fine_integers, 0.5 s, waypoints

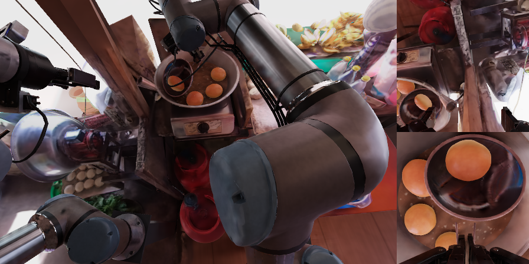R 661 85 287, 28 -15 -95, 75 65 12, 6. L 373 355 427, 50 -3 -87, 1 100 -3, 88. Camera 85 -12 759, 46 10 -88, 11 -99 -5
66102,8499,28740,11887,25509,-286,577,37342,35482,42699,6,26224,-398,8759

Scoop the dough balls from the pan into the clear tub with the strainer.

65920,8679,37647,11850,25387,-253,4,37343,35482,42703,6,26223,-398,8760
